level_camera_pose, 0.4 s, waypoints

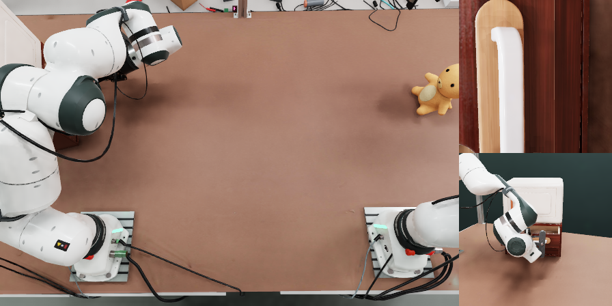R -511 868 585, -91 33 -23, 32 94 8, 33. Camera 1029, -2 95 31, 100 2 0
R372717396409533477532594508033

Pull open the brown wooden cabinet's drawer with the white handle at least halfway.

R383710399409534478533594509089
